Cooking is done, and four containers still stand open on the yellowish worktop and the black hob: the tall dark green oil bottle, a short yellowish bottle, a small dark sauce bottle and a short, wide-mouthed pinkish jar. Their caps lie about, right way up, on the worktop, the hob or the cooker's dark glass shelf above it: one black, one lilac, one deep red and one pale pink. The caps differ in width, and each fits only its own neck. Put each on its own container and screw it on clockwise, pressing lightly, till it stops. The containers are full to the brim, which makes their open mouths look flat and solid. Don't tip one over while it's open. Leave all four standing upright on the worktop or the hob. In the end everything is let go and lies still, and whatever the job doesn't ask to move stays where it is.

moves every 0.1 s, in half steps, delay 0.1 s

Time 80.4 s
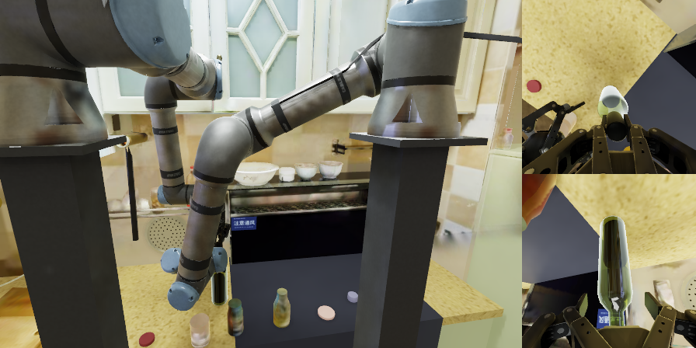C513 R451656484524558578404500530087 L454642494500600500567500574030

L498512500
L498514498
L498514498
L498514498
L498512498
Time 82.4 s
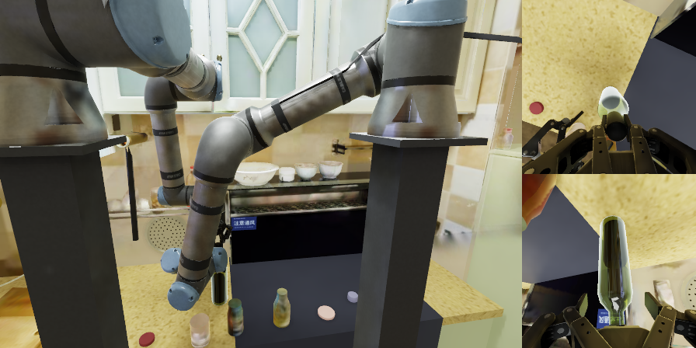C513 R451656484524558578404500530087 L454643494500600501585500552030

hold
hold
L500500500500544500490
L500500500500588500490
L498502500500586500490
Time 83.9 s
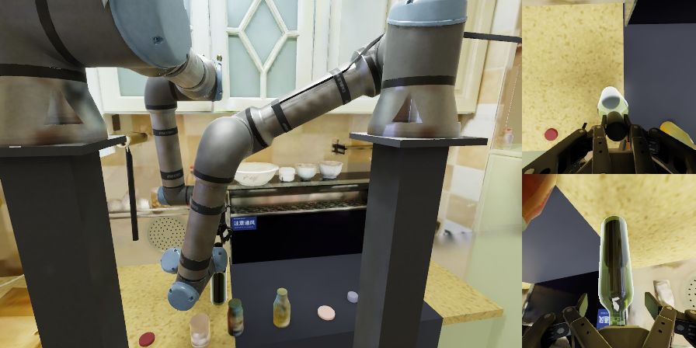C513 R451656484524558578404500530087 L454643495500600501600500508030

L500500500500500500490
L500498500500484500490
L500498500500488500490
L500498500500538500490
L500498500500584500490
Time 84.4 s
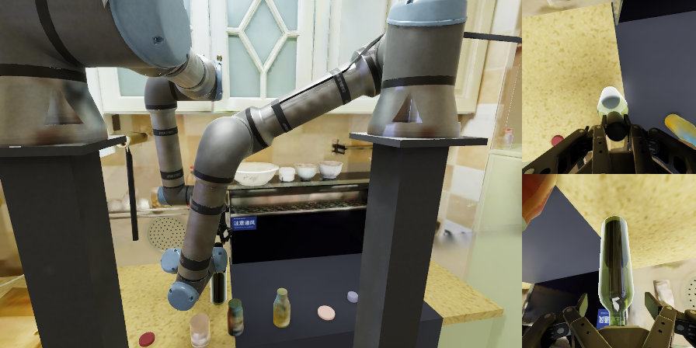C513 R451656484524558578404500530087 L454643495500600500600500501030

L498500498500584500490
L496502497500568500490
L497504495500540500490
L500500500500500500490
L500500500500500500490
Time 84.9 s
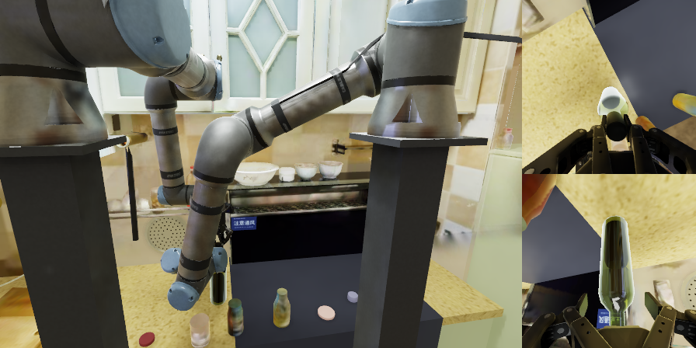C513 R451656484524558578404500530087 L454643494501600500595500468030

L500498500
hold
L500500500
L500502500
L500504500500518500490
L500506500500532500490
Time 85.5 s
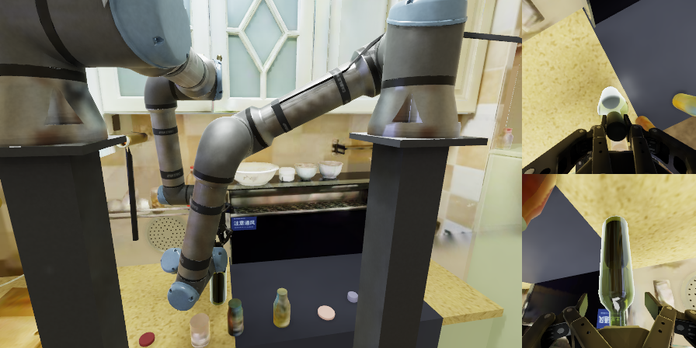C513 R451656484524558578404500530087 L454643494501600500595500469030

L500506500500548500490
L500508500500558500490
L500508498500562500490
L499508496500566500490
L499508496500566500490
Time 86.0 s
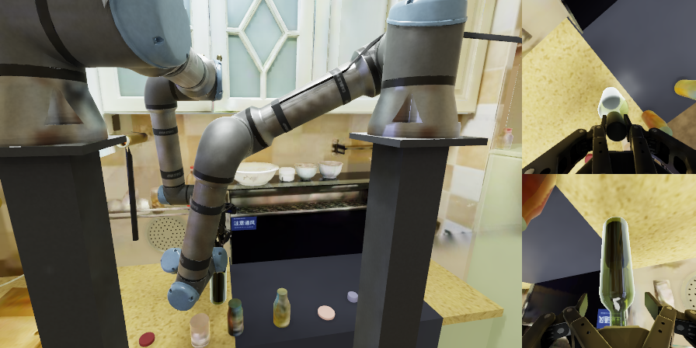C513 R451656484524558578404500530087 L454643495501600501584500445030

L499506494500566500490
L499506494500566500490
L499506496500566500490
L499506496500568500490
L499506496500568500490
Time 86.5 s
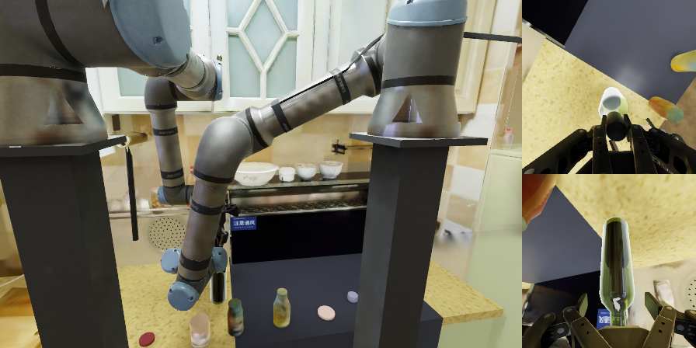C513 R451656484524558578404500530087 L454643495501600501563500422030

L499504496500568500490
L499504496500568500490
L499504496500566500490
L499504496500566500490
L499504496500566500490
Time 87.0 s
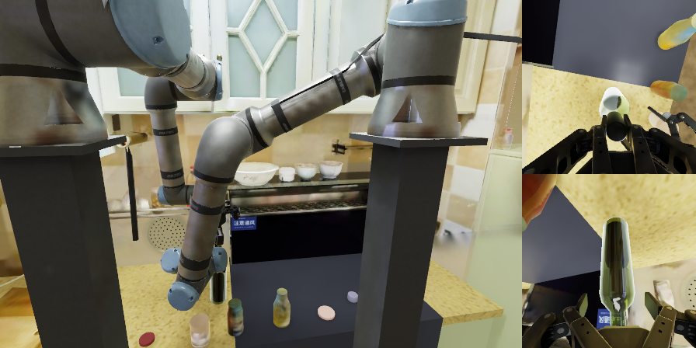C513 R451656484524558578404500530087 L454643495501600500532500405030

L499506496500566500490
L497508495500566500490
L497508495500568500490
L497508495500568500490
L498508498500568500490
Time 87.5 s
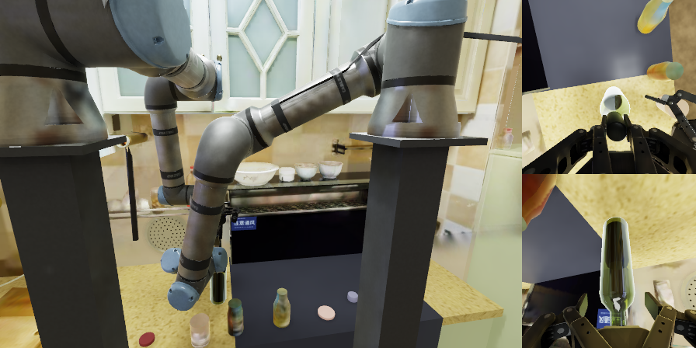C513 R451656484524558578404500530087 L454643495501600500497500400030

L499508496500566502490
L499508496500566502490
L499506494500550502490
L499506494500536500490
L499504496500520500490
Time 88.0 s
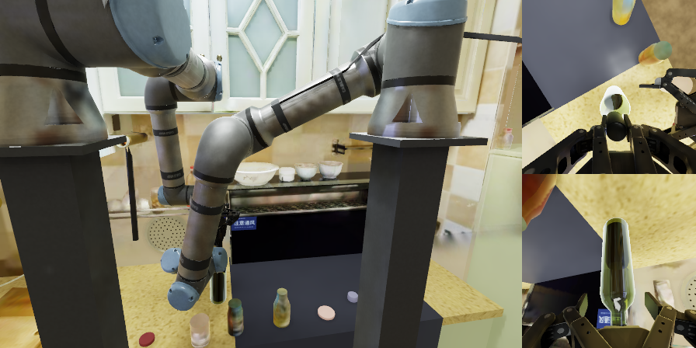C513 R451656484524558578404500530087 L454643495500600500465501406030

L499504496500510500490
L500500500500500500490
L500500500500500500490
hold
hold
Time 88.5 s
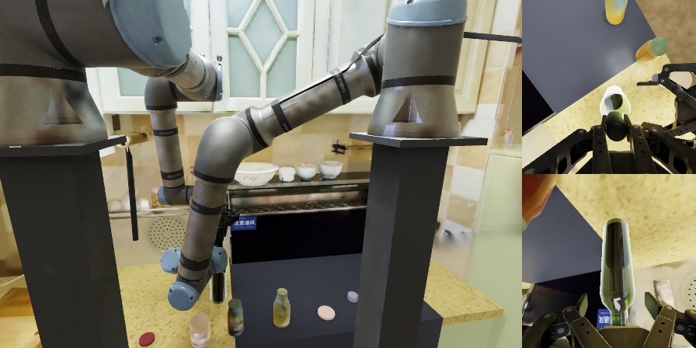C513 R451656484524558578404500530087 L454643495500600501460501408030

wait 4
R503506509
R505522529
R511540555
R522554577
R530558586
R529550578
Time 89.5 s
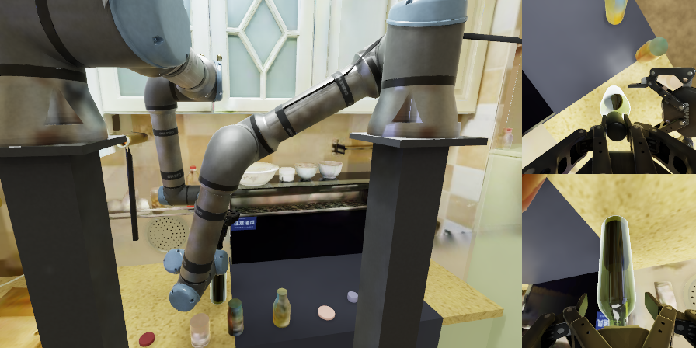C513 R452660489524558578404500529087 L454643495500600500460501408030

R525534557
R518522536
R511512518
R507506509
R505504505
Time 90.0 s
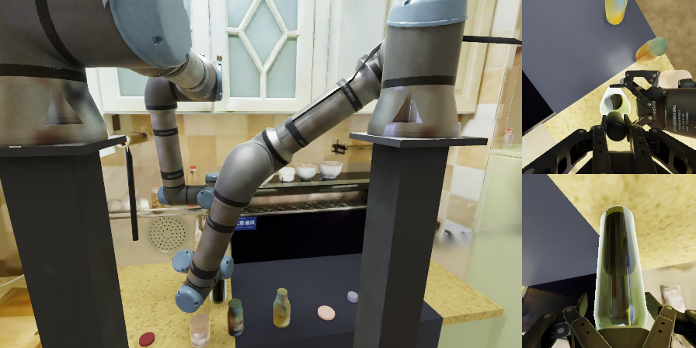C513 R455664497524558578404500529087 L454643495500600500460501408030

R504502503
hold
hold
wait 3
R502500500500500500460
R502500500500500500460
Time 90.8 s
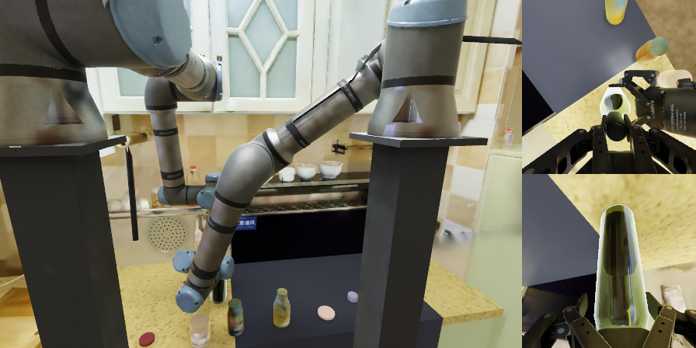C513 R455665497524558578404500529087 L454643495500600501460501408030

R502500500500500500460
hold
R502502498500500500460
R500498498498500498460 L496502497
R500498498498500498460 L496502497
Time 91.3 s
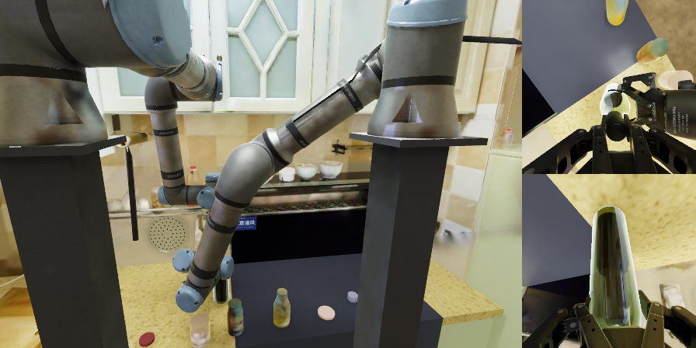C513 R455664498524558578404499529069 L455643495501600501460501408030

R500498498498500498460 L494502497
L494502497
L494502497
L494502497
L496502497
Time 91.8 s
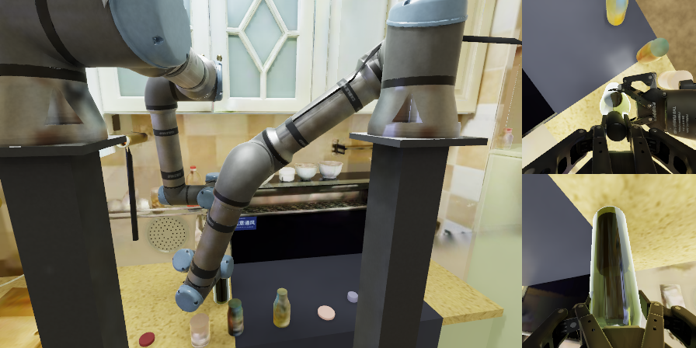C513 R455664498524558578404500529069 L455643495501600501460501409030

L496502497
L496502497
L496502497
L496502497
L496502497
L496502497
L496502497
L496502497
L496502497500514502490
L496502497500528502490
L496502497500540502490
L496502497500548502490
L496502497500554502490
L496502497500556502490
L496502497500556502490
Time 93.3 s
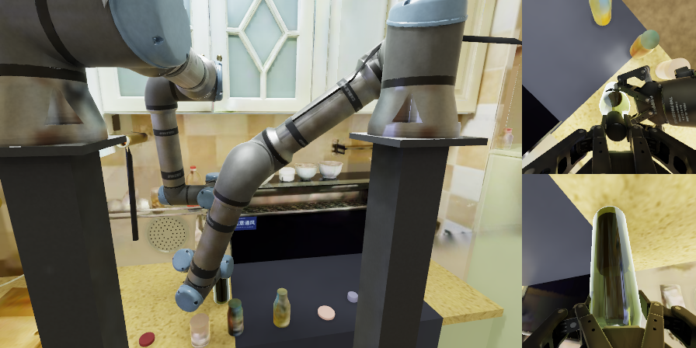C513 R455664498524558578404500529069 L455643495501600501440501420030

L496502497500558502490
L496502497500558500490
L496502497500558500490
L496502497500558500490
L500500500500500500490
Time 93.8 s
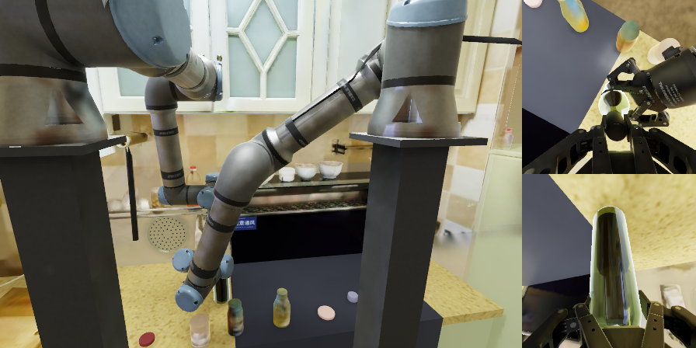C513 R455664498524558578404500529069 L455643495501600501421501439030

L500500500500500500490
L500500500500490500490
hold
L500500500500508500490
L500500500500518500490
